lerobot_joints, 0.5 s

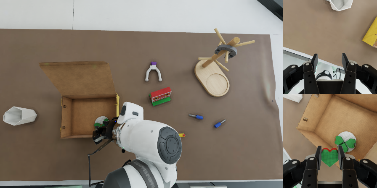R joints 63 8 -16 -115 44 146 -15, 423 140 178, 5 61 -79, 53 -69 -49, 31. L joints 13 -41 5 -140 -1 99 -5, 312 527 240, -2 -7 -100, 43 -90 6, 55. Camera 462 0 751, 15 -2 -99, 1 -100 2
{"right_j1.pos": 62.7, "right_j2.pos": 8.0, "right_j3.pos": -15.9, "right_j4.pos": -115.4, "right_j5.pos": 44.0, "right_j6.pos": 146.4, "right_j7.pos": -14.9, "right_grip.pos": 36, "left_j1.pos": 13.4, "left_j2.pos": -40.6, "left_j3.pos": 4.8, "left_j4.pos": -140.2, "left_j5.pos": -0.8, "left_j6.pos": 98.6, "left_j7.pos": -4.5, "left_grip.pos": 63}

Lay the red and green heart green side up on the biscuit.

{"right_j1.pos": 66.2, "right_j2.pos": 23.9, "right_j3.pos": -20.5, "right_j4.pos": -89.8, "right_j5.pos": 19.3, "right_j6.pos": 124.4, "right_j7.pos": 12.5, "right_grip.pos": 0, "left_j1.pos": 14.4, "left_j2.pos": -42.9, "left_j3.pos": 3.9, "left_j4.pos": -141.5, "left_j5.pos": 2.4, "left_j6.pos": 99.7, "left_j7.pos": -4.2, "left_grip.pos": 63}
